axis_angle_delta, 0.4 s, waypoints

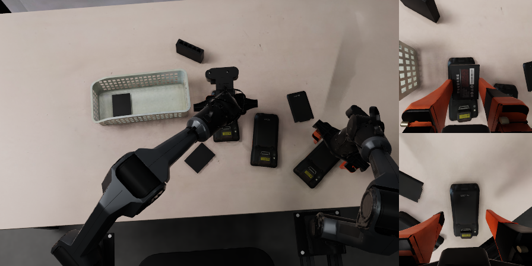R 200 -356 57, -1 1 -100, -79 -62 0, 85. L 363 -93 55, 37 -13 -92, -7 -99 11, 51. Camera 2 17 1105, 26 -3 -96, -10 -99 0

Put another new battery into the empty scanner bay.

right position: 0.0 0.0 0.0; gripper: 8.5
left position: -0.1 0.2 -1.3; rotation: 0.79 0.58 0.17 0.9; gripper: 3.2
